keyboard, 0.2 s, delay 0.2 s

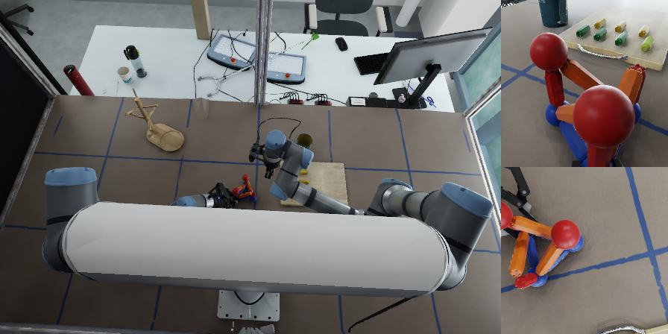R 102 1341 624, 0 100 1, 30 -1 95, 33. L -61 1468 546, 69 63 36, 46 0 -89, 34. Camera 1489, 1 90 44, 100 -1 0

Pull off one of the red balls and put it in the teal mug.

R> d39 f1 w43 x33 L> x34
